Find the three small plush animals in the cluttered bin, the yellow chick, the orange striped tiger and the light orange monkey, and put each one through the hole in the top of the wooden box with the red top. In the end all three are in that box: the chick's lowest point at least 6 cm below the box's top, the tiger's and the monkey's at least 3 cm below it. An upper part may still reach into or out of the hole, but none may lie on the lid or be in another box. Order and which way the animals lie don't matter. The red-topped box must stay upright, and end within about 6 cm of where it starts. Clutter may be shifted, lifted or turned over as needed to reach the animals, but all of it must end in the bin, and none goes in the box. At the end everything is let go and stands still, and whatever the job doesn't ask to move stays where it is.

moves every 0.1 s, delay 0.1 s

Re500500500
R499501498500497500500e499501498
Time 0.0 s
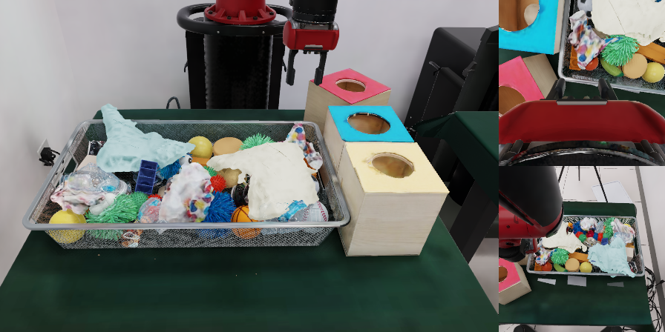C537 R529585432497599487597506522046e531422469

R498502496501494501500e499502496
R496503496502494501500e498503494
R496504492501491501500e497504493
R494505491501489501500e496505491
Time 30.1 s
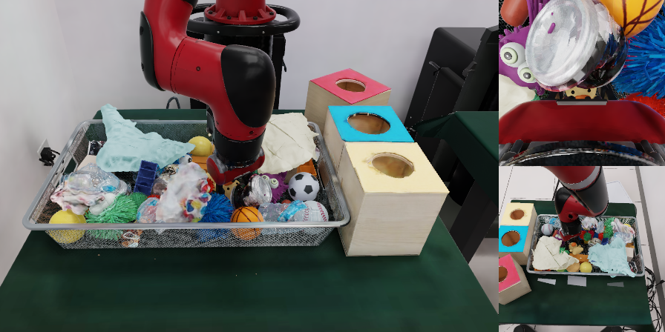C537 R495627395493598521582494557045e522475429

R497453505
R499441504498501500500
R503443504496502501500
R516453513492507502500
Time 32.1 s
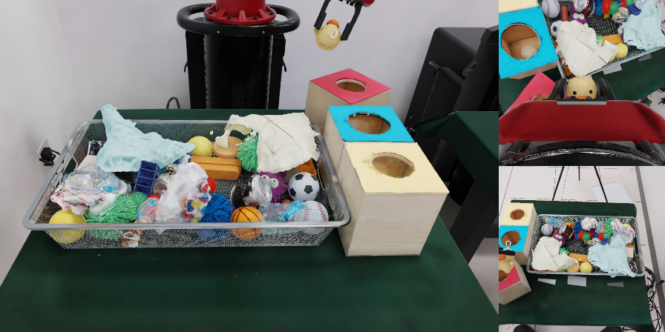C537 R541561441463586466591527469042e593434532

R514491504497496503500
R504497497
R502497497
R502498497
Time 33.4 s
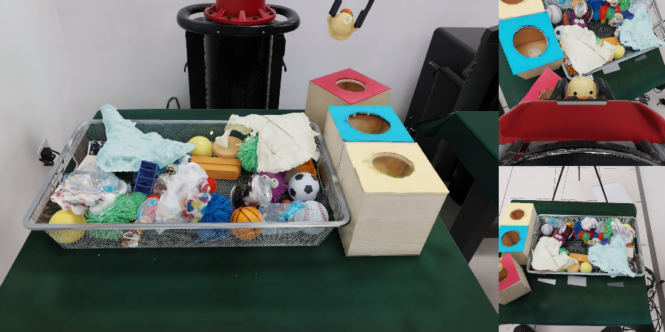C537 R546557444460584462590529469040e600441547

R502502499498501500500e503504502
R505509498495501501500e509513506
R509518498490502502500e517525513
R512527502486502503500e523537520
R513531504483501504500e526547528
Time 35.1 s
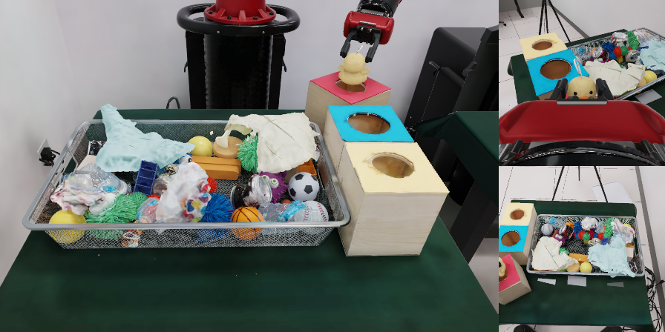C537 R555574443461540417591501458039e616488577

hold
R500504500
R501509500
R502512502
R502513503
R502512504
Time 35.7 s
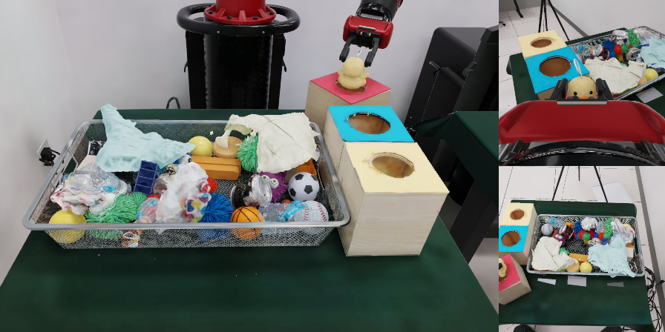C537 R555577443461540417591501458039e617490577

R502510504
R502509503
R502509503
R502508503
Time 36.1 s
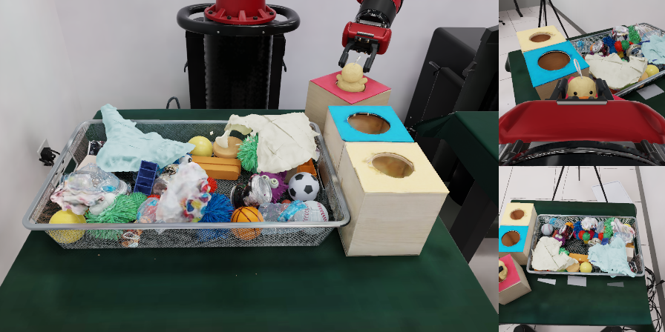C537 R556581444461540417591501458039e617493579

R502507503
R501507502
R501507502
R501505502
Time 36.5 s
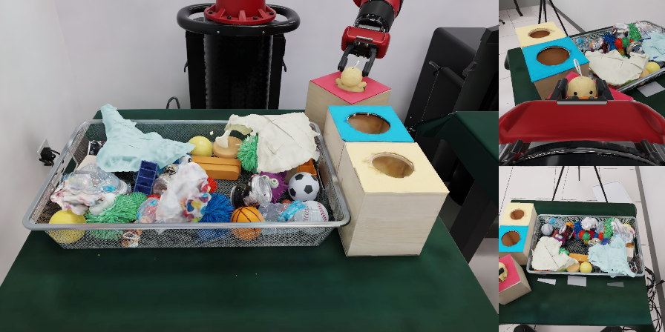C537 R556583445461540417591501458039e616496580

R501504502
R502504502
R502505502
R501505502
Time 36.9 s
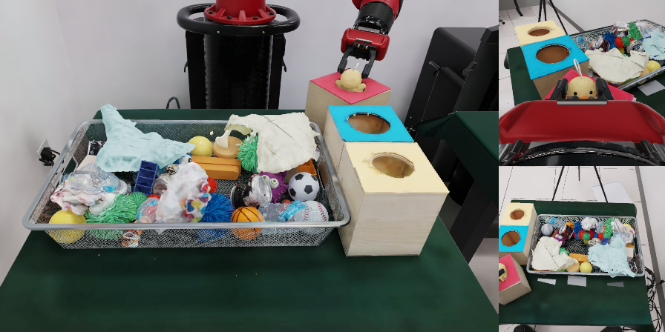C537 R556585446461540417591501458039e616497580

R501504502
R501504501
R501504501
R501504502
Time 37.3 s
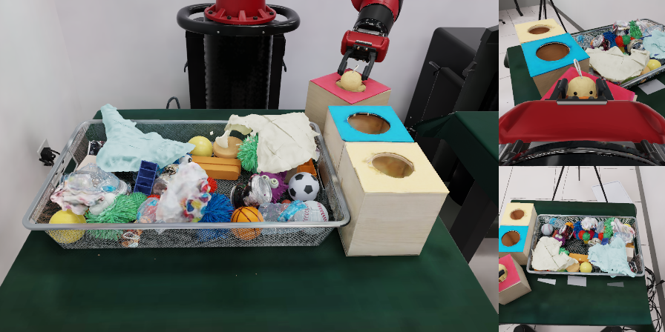C537 R556586446461540417591501458039e616498581

R501503502
R501504502
R501504501
R501504501
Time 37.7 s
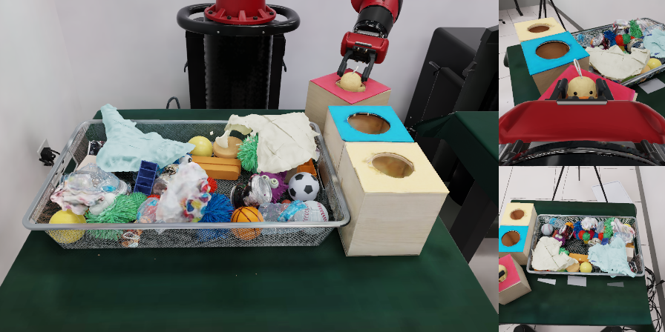C537 R556587446461540417591501458039e616499581

R501504502
R500504502
R500504502
R501502501
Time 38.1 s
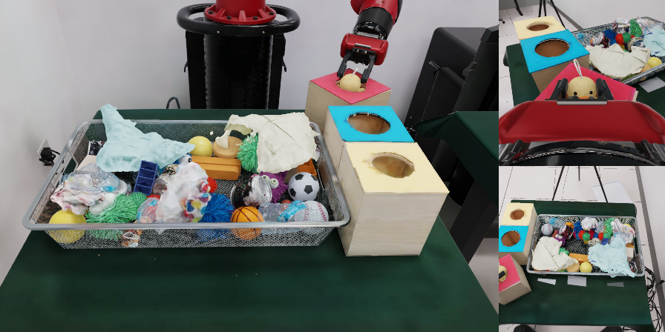C537 R556588447461540417591501458039e616500582

hold
hold
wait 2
R500501501500500501514
R500501500500500501508
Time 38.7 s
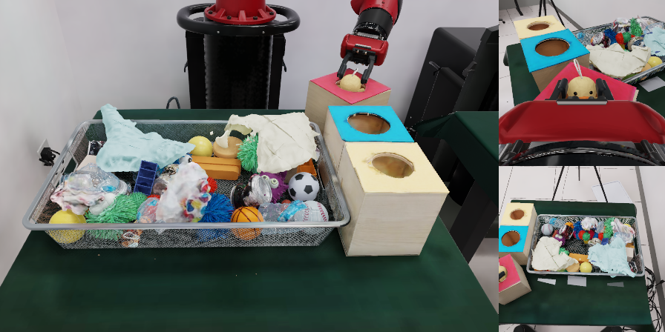C537 R556588447461540417591501458040e616500582

R500500500500500500505
hold
hold
hold
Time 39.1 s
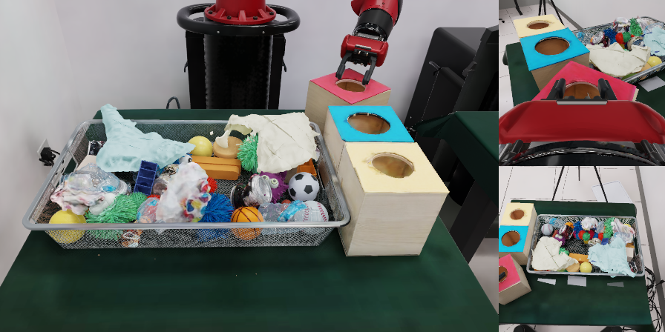C537 R557588447461540417591502458045e616501583

hold
hold
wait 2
R494480497501500500460
R489461493502499500460
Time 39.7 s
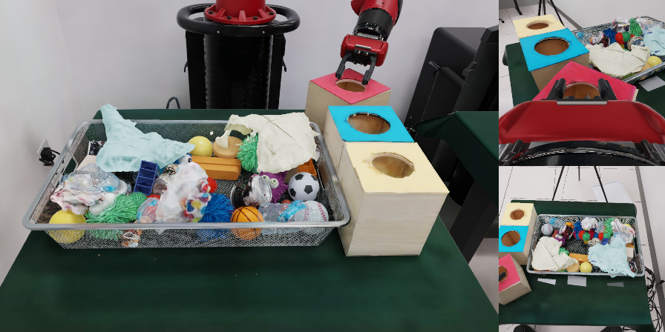C537 R556588447461540417591502458038e616498580

R476455482504499498469
R464463476506499497489
R454466471507501497500
R453466470507501497500
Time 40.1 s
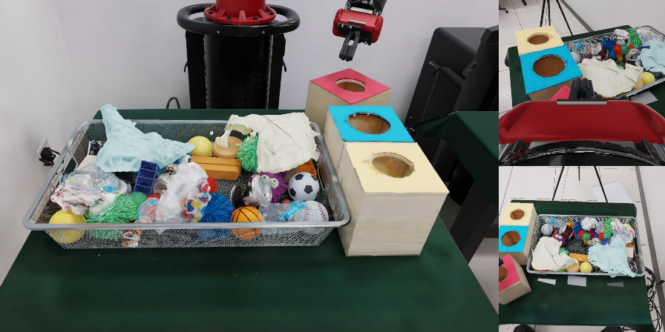C537 R548573441466547419593505464000e615473558

R454465470506501497500
R454464470506501497500
R455465470506500497500
R456463467505500496500
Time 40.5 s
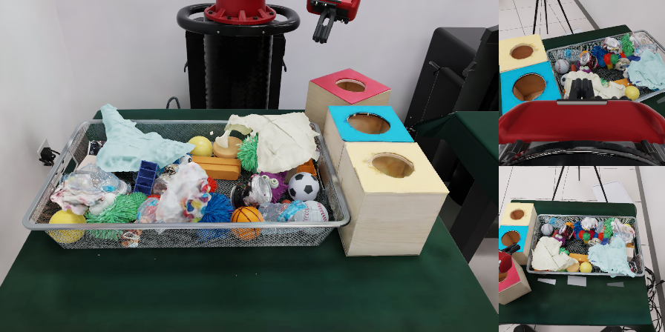C537 R532561432469557424594508468000e601446526

R456463467505500496500
R457463467505500496500
R458462467505500497500
R458461466504499497500
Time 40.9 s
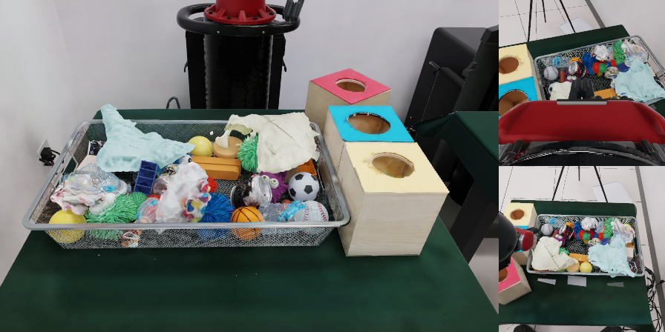C537 R516550422473566430595510472000e575424511

R474473475501500497500
R488485485498502498500
R499497496
R501500498
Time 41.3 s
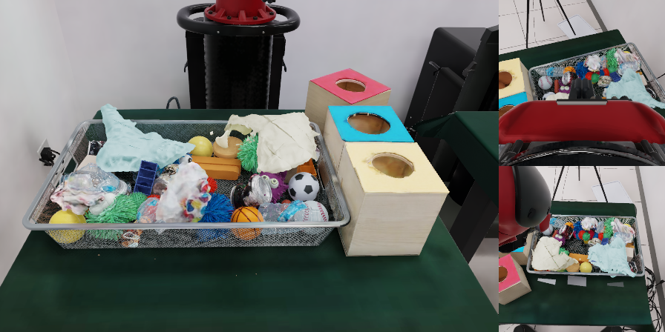C537 R507541415474568432596508471000e556413510

R501500498
R501500498
R501500498
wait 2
R499501497e496499497
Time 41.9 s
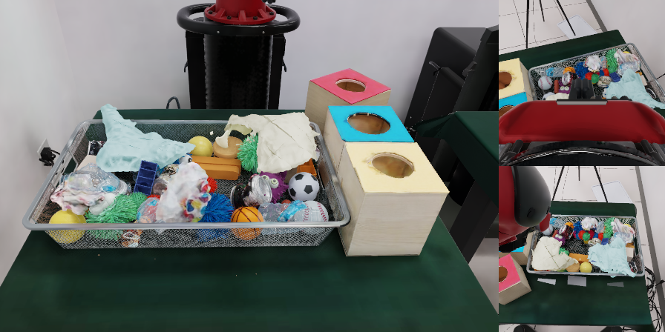C537 R507541415474568432596508471000e556413509

R492503489503500502500e495502487
R480508481506501505500e494506474
R472509465508501508500e493511459
R462517460511503508500e488516447
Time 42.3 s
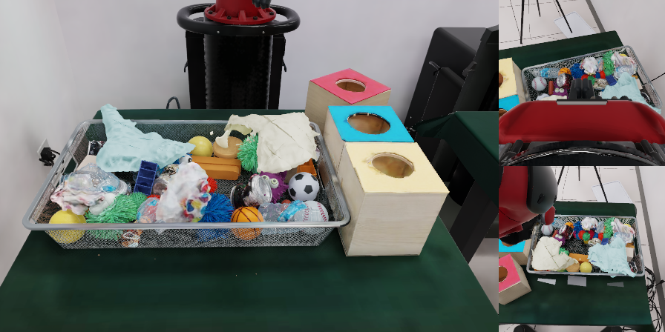C537 R503543409471570435595515473000e554415502

R454522455513503508500e482520437
R447529453516503507500e473525431
R443535453518503505500e463529427
R439536446518499504500e452533425
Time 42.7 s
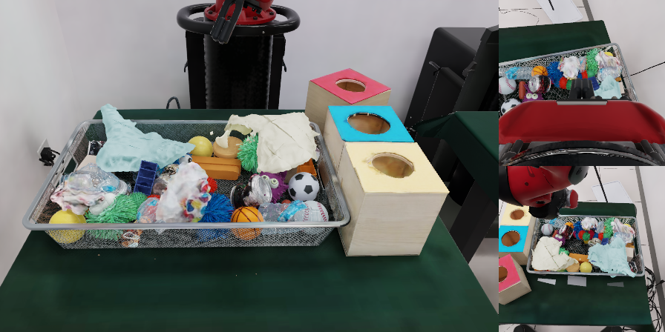C537 R486553392461579453592532477000e547423478

R436544454519500500500e444538426
R434550462519500497500e435542430
R435551467518500493500e429545437
R436552472517499490500e424547445
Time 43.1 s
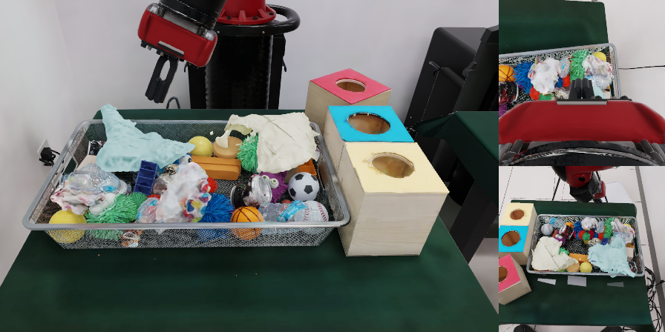C537 R464570374462589475593537491000e526438451

R438551478515499488500e421548454
R442548484512498486500e421547464
R447543489509498485500e425545474
R452537494507499486500e431541482
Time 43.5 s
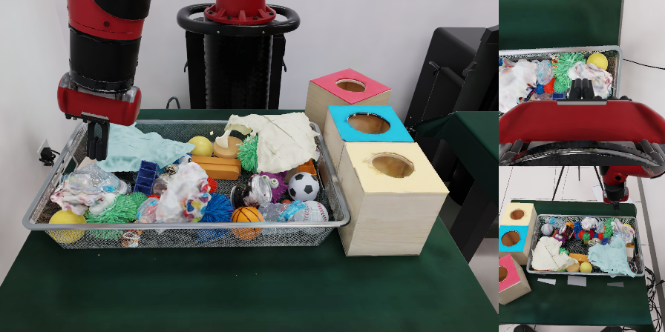C537 R444588365480598493598521504000e498456434

R459530496505499487500e439537489
R467523497503499489500e450530494
R474517499501499492500e463523497
R484510500500500495500e478514499
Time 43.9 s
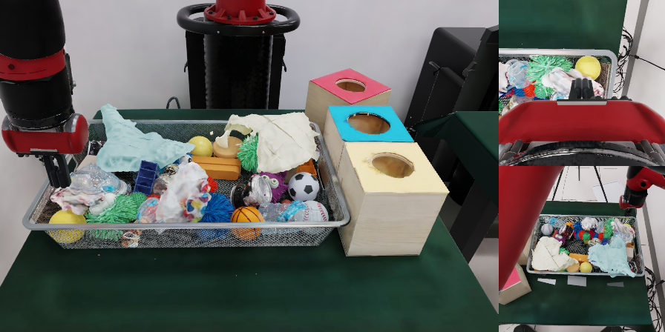C537 R430599363496600500600504508000e477469429

R493504501e490506500
hold
hold
hold
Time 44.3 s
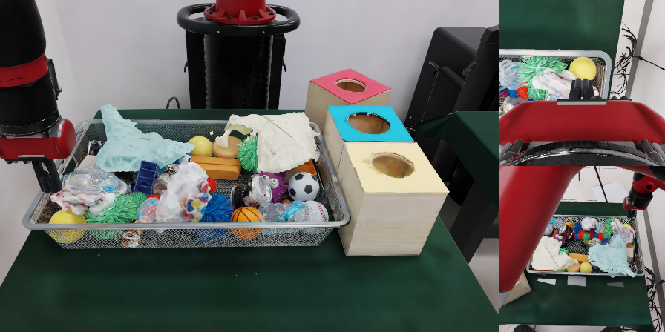C537 R427601363500600500600500508000e472472428

hold
R500506501
R500512501
R500517501
R500517501
R500516500
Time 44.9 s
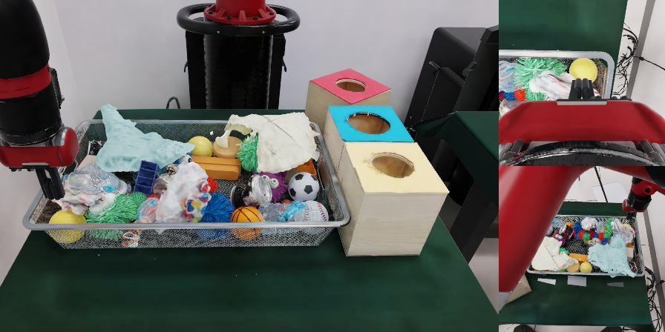C537 R427605364500600500600500508000e472475428

R501516500
R501516500
R500512501
R501508506
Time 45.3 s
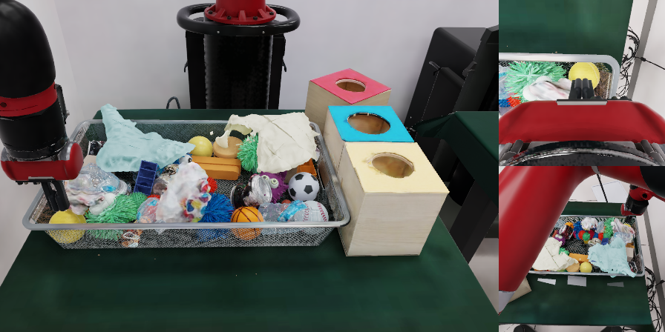C537 R427611364500600500600500508000e471478427

R501506510
R503506515
R503505515
R503504512
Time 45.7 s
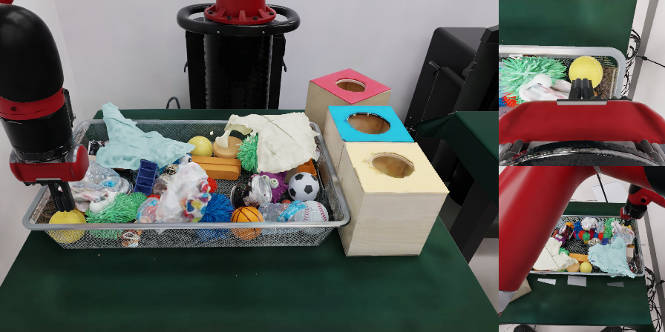C537 R428614367500600499600501508000e470478427

R503502512
R503501514
R503501516
R503501516
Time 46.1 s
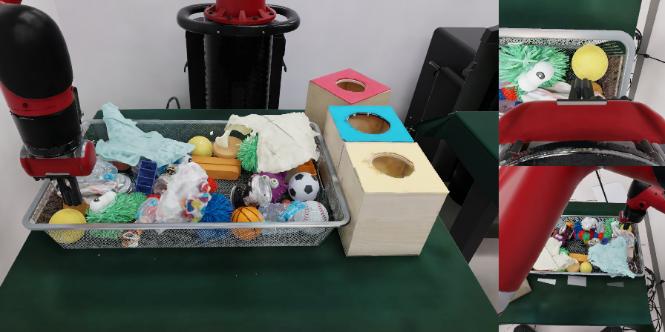C537 R429615372500600499600501508000e469475428

R503501515
R503501515
R503501515
R503502516
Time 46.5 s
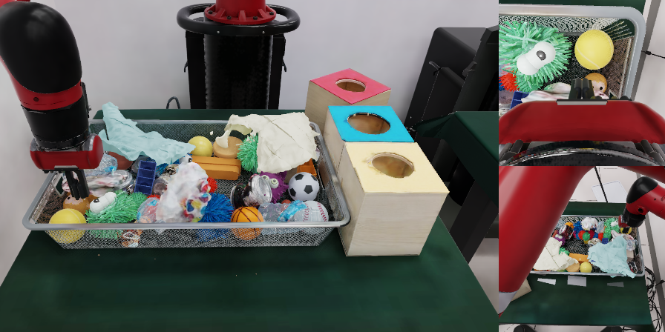C537 R430615377500600499600501508000e468471430

R503502517
R503501516
R502484501502500500500
R502468488
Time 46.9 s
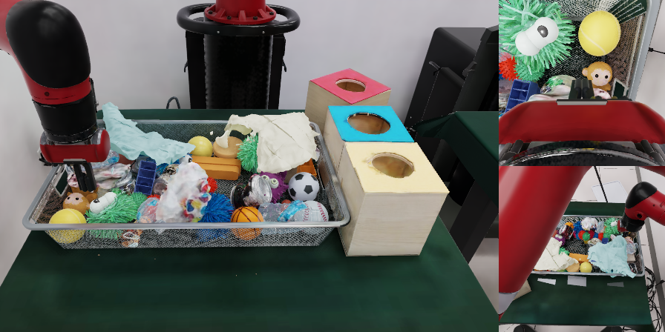C537 R431615383500600500600500507000e468469430

R496470482507500506500
R494480487513500510500
R498493489510498508500
R501499493505498505500
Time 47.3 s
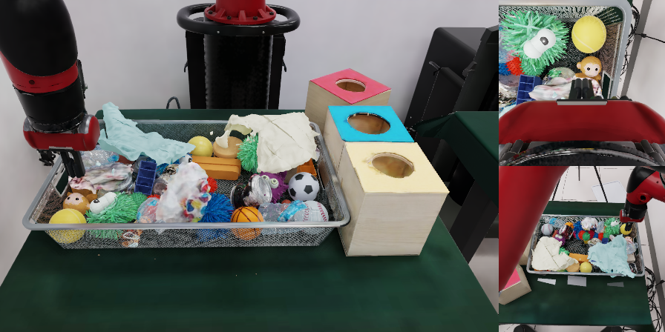C537 R430606379494599513600506506000e478470428

R497501499504499503500
R497499499504499503500
R499499498504500503500
R499499498504500503500
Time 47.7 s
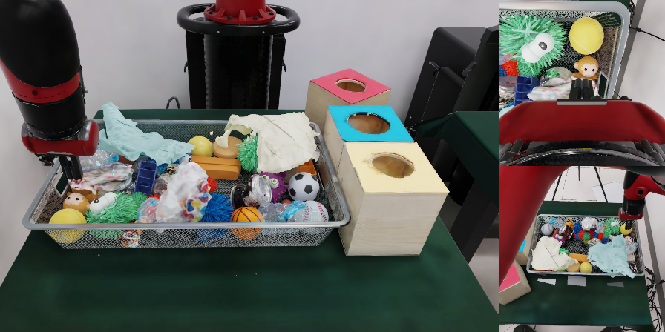C537 R429605378489598519599510507000e483476426

R499500498504500503500
R499500498504500503500
R499500498503499502500
hold
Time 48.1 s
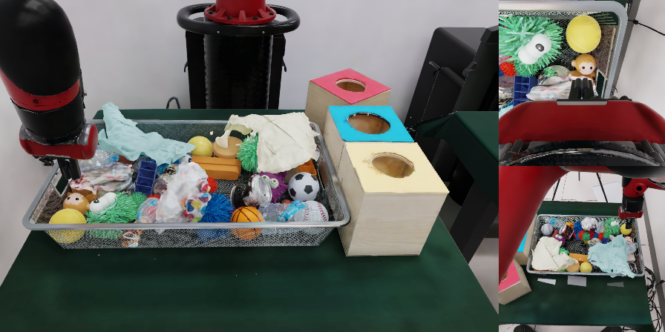C537 R428605377486596524599512507000e486480424

hold
hold
hold
R500505502500500501540
R499511503500500501540
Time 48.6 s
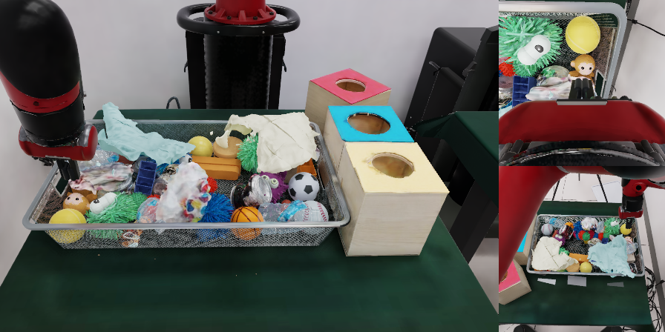C537 R428605377485596525599513508005e486481424

R499512504501500500535
R499513504501500500515
R498514503500500500505
R498512503
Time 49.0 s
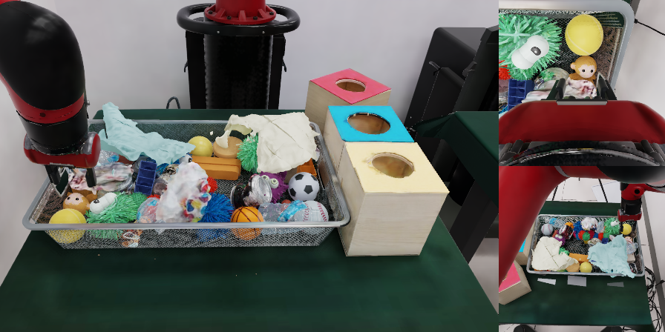C537 R428610378484596525599514509045e486483424

R498512504
R497514503
R498513504
R498513503
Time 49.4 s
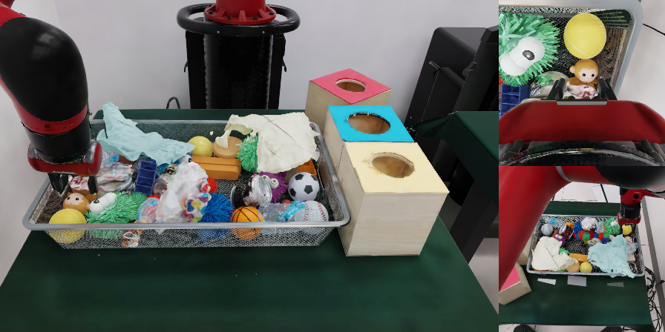C537 R427614379484595525599514509045e485486423

R498513503
R498513503
R498514503
R498515502
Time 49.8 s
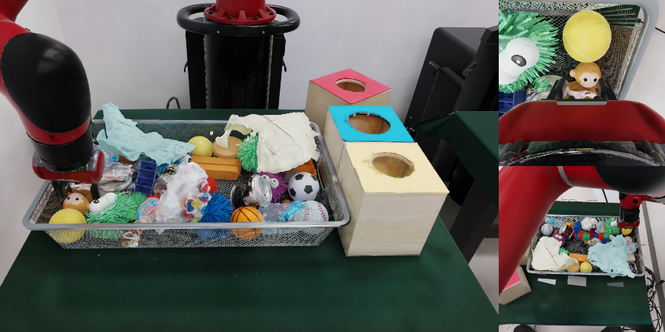C537 R427619380484595525599514509045e484489423

R498515503
R498513503
R503508502
R506504502
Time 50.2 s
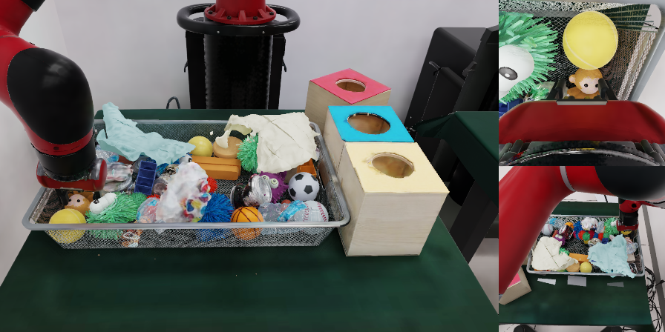C537 R427624381485596525599514509045e483492422

R508504503
R511503503
R512503503
R512503503
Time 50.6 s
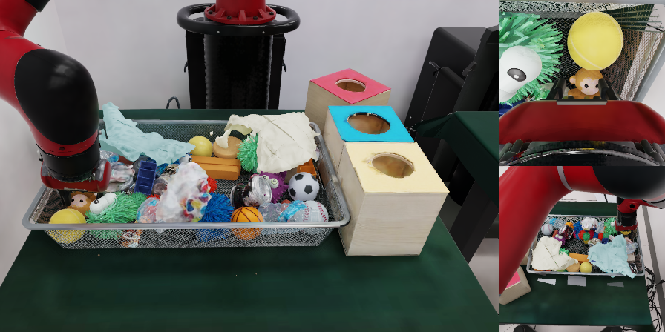C537 R428624381484596525599514509046e485492422

R510503503
R506498502
R501493500
R499494500
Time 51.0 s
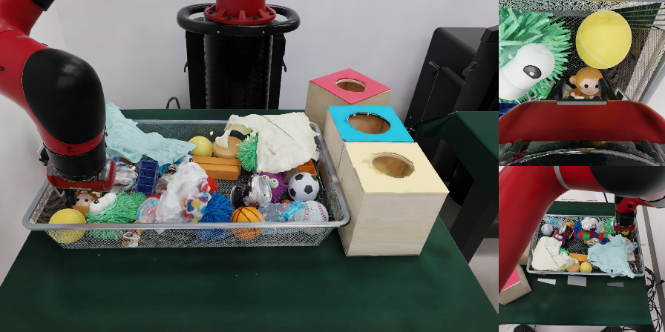C537 R430624381484595525599514509046e486491422

R498497499
R497499499
R496499499
R496499499
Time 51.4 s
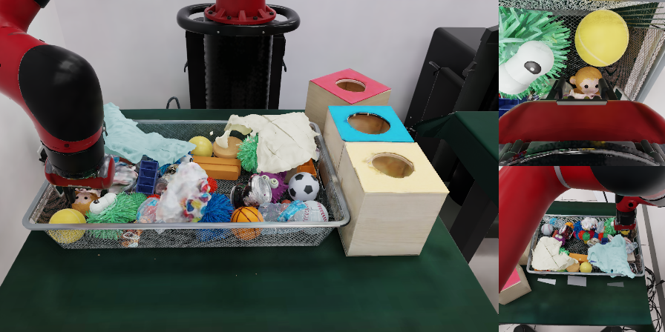C537 R430622381484595525599514509046e486490422

R497500500
R497500500
R496500500
R496500500
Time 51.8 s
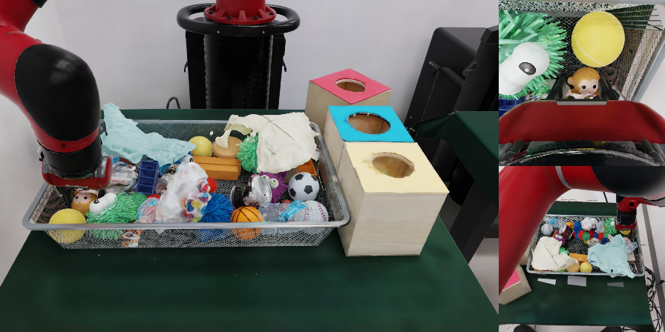C537 R429622381484596525599514509046e485491422

R496501500
R496501500
R497500500
R497500500
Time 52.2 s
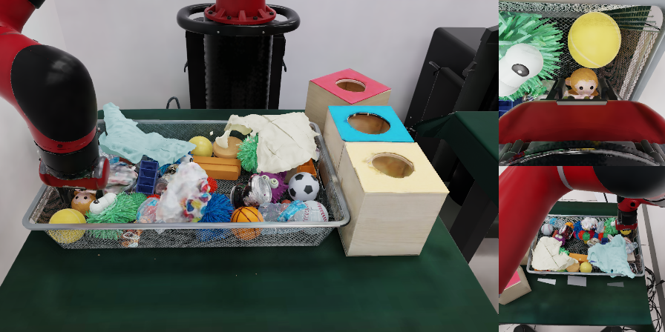C537 R428622381484596525599514509046e484491422

hold
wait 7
R500501500
R500502501
R500502501
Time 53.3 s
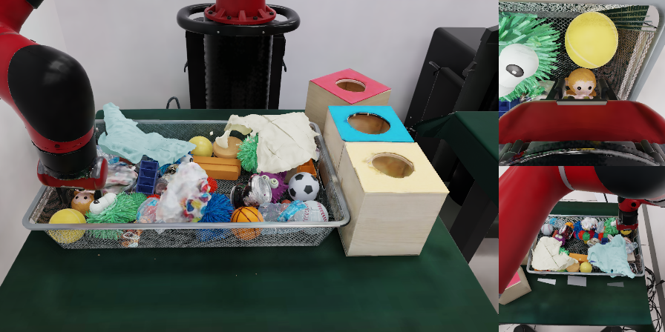C537 R427623381485596525599514509046e484491422

R500502501
R500503501
R500503501
R500503501
R499503501
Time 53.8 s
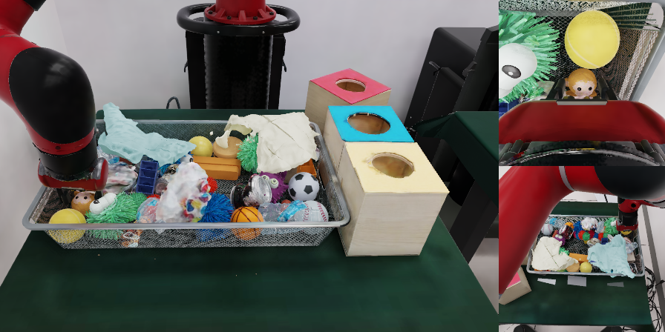C537 R427623381485596525599514509046e484492422

R499503501
R500503501
R500503501
R500503501
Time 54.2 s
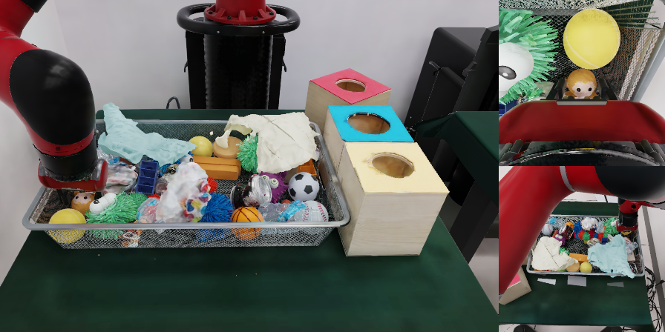C537 R427624381485596525599514508046e483492422

R500504501
R500504501
R499504501
R499503500
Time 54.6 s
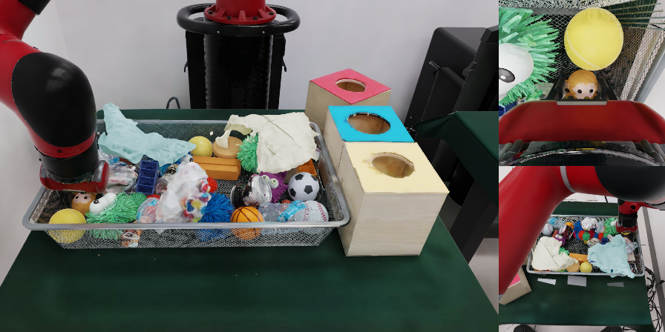C537 R427625382485596525599513508046e483493422

R499503501
R498503501
R498503501
R498504501
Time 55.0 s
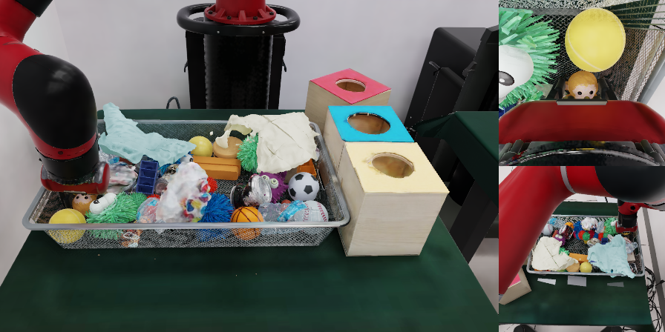C537 R427626382485596525599513508046e483494422

R497504501
R497503501
R497503501
R497503501
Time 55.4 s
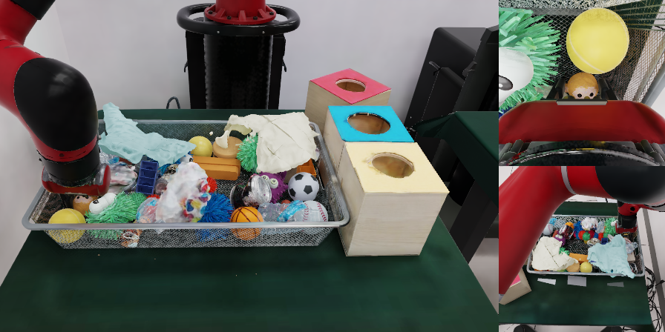C537 R428627382485596525599513509046e483494422

R497502501
R497501501
R497501501
R497501501
R497501501
